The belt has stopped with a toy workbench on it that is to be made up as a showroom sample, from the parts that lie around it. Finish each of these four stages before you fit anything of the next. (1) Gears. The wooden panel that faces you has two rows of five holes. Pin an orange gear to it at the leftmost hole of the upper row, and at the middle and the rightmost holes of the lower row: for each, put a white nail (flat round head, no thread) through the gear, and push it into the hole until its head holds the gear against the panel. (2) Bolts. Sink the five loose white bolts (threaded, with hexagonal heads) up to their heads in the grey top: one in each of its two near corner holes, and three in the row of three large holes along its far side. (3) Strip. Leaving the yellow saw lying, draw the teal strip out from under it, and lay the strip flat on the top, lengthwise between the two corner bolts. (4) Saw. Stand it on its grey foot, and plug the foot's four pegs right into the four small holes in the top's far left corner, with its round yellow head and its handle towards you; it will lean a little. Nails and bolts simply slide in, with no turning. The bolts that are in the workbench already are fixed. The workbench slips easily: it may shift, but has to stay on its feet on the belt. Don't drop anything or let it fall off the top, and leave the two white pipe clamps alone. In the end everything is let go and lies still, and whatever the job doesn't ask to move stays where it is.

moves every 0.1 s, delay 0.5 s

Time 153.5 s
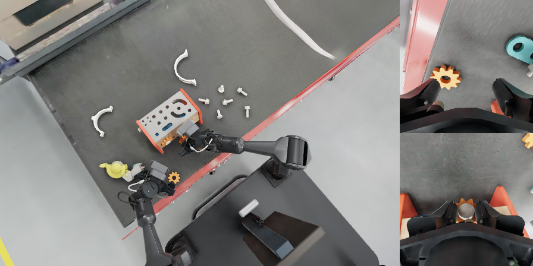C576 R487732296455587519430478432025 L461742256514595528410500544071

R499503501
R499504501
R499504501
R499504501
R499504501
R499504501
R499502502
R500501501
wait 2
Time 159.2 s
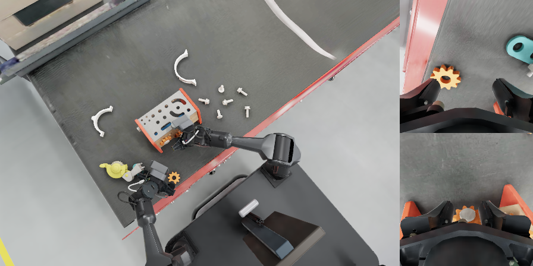C576 R485733299467593516419481445036 L461742256514595528410500544071

R493497506507500507500
R493497505505499505500
R496497504503499503500
R498498502502499502500
R498498501
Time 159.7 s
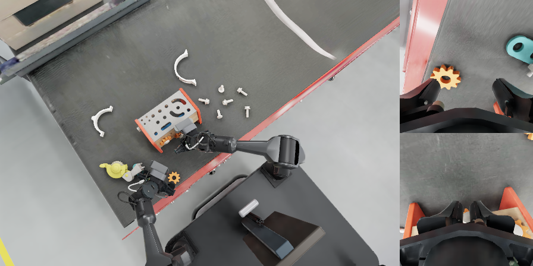C576 R487733297464591521419481445008 L461742256514595528410500544071

R498498501
R499499501
R498498501
R498498501
R498498501
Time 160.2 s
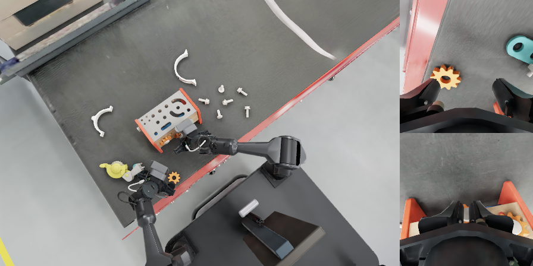C576 R486733298460588525419480444007 L461742256514595528410500544071

R498498501
R499499501
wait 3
R498499503
R495499506
R495499505
R494500506
R493502506
R494503506
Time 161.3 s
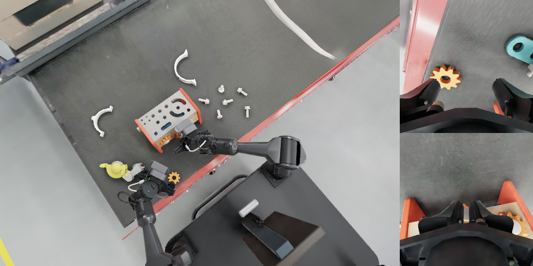C576 R485733298460588526420480444007 L461742256514595528410500544071

R493503507
R493503507
R493503506
R494502503
R496502501
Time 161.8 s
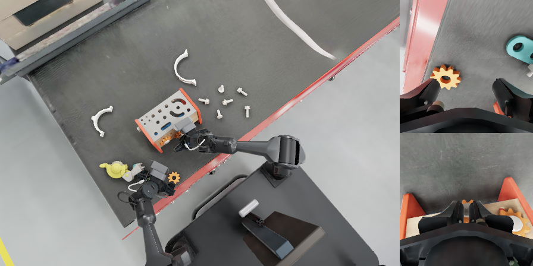C576 R484732301459587526420480443007 L461742256514595528410500544071

R497501501
R497501501
R497501501
R497501501
R497501501
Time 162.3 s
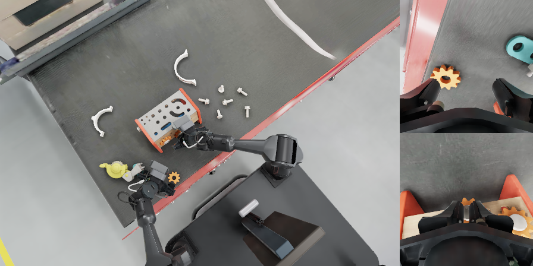C576 R483733302459588526420480443007 L461742256514595528410500544071

R497501501
R498501501
hold
hold
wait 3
R501499498
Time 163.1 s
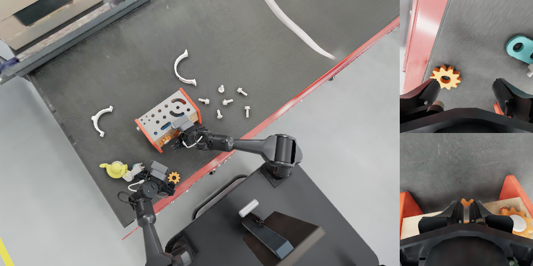C576 R482734302459588526420480443007 L461742256514595528410500544071

R504498495
R511497488
R519496481
R531499488500503498509
R538501497500505496509
R538504504500506495505
R541507511501508494511
R545510514501509493511
R548512516500510492506
R536509511500507493500
R535510512500507493511
